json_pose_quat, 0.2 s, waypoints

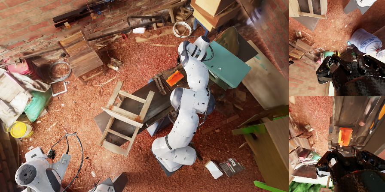R 475 -733 172, 6 31 -95, -99 -11 -10, 56. L 327 321 408, 19 18 -97, -68 73 0, 62. Camera 106 -148 1389, 25 -16 -95, -54 -84 0
{"right": {"position": [0.475, -0.733, 0.172], "rotation": [0.138, -0.741, 0.653, 0.081], "gripper": 0.056}, "left": {"position": [0.327, 0.321, 0.408], "rotation": [0.121, -0.363, 0.923, 0.050], "gripper": 0.062}}

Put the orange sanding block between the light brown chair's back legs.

{"right": {"position": [0.478, -0.724, 0.145], "rotation": [0.142, -0.739, 0.652, 0.091], "gripper": 0.051}, "left": {"rotation": [0.122, -0.362, 0.923, 0.050]}}
